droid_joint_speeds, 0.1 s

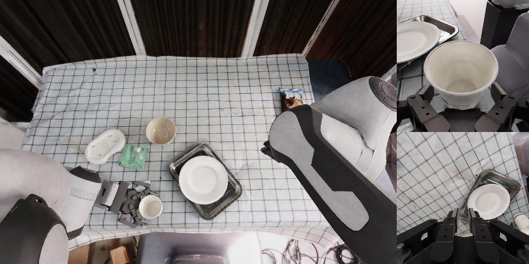R joints -2 -13 2 -142 23 131 58, 462 -203 251, 8 29 -95, -88 46 7, 16. L joints -14 22 23 -149 -67 114 128, 307 151 29, -19 -80 -58, -97 22 0, 85. Camera 233 -17 865, 40 2 -92, 3 -100 -1

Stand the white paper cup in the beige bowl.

[0.00, 0.00, 0.00, 0.00, 0.00, 0.00, 0.00, 0.81, -0.02, 0.01, -0.01, -0.01, 0.00, 0.03, -0.01, 0.00]
